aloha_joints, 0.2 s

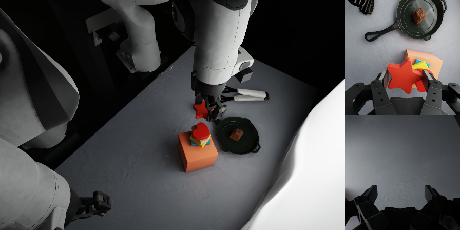R joints -15 -18 9 -149 3 132 -23, 413 -292 230, 1 -1 -100, -51 -86 0, 82. L joints -44 -10 25 -145 8 136 -138, 427 108 205, 1 1 -100, 93 -36 1, 56. Camera 585 -200 701, -36 39 -84, 73 68 0
[-0.765, -0.180, 0.442, -2.522, 0.134, 2.366, -2.409, 0.66, -0.257, -0.308, 0.151, -2.603, 0.057, 2.302, -0.401, 0.96]

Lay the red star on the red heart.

[-0.793, -0.131, 0.449, -2.471, 0.083, 2.356, -2.297, 0.19, -0.257, -0.308, 0.151, -2.603, 0.057, 2.302, -0.401, 0.97]
